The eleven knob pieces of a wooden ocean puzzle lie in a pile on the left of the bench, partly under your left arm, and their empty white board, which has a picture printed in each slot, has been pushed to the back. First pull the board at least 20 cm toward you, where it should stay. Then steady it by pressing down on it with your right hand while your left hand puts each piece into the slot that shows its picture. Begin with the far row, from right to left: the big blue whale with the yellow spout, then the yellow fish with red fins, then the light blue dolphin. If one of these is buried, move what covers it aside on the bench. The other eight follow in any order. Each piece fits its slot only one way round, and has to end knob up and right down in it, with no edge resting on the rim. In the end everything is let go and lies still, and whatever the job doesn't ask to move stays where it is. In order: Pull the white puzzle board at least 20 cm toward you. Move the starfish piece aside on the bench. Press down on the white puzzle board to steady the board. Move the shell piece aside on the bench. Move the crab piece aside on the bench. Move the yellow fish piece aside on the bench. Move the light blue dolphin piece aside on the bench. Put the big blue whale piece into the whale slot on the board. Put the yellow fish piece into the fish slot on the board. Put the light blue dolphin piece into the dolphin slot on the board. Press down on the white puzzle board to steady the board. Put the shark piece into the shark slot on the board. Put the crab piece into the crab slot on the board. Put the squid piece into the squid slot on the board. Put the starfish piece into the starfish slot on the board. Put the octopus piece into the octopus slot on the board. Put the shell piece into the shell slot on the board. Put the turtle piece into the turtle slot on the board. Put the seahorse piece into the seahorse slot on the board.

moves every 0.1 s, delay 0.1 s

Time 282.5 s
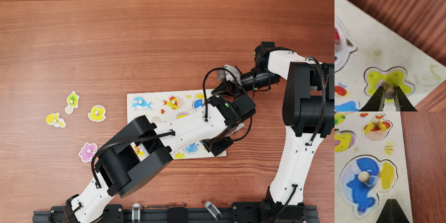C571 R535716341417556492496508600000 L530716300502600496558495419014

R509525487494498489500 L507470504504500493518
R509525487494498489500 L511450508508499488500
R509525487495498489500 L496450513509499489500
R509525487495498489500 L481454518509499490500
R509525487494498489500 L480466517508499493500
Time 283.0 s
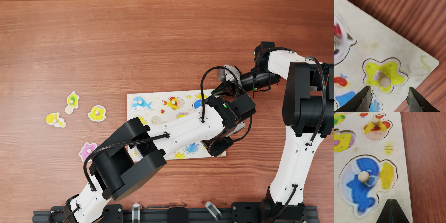C571 R535716341417556492496508600000 L529711299506600497557494418036

R509525487494498489500 L475476520507499495500
R509525487494498489500 L472478520507500495500
R509525487494498489500 L465476523508500495500
R509525487495498489500 L478473521509500494500
R509525487495498489500 L478474520509501495495
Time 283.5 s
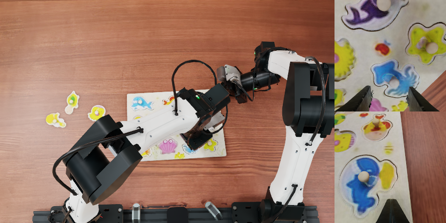C571 R535716341417556492496508600000 L515710304506600498558495419036

R509525487494498489500 L473477520509501496495
R509525487494498489500 L464478523509500497500
R509525487495498489500 L475477521509500496500
R509525487495498489500 L476477520509501496500
R509525487494498489500 L472478520509501497500
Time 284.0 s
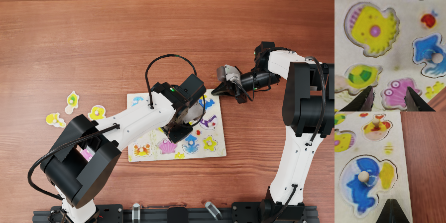C571 R535716341417556492496508600000 L503709308506600501558497419031

R509525487494498489500 L464479523509500498500
R509525487495498489500 L462478525510500498500
R509525487495498489500 L462479524510501498500
R509525487494498489500 L466480521510502498500
R509525487494498489500 L465480521510502499500
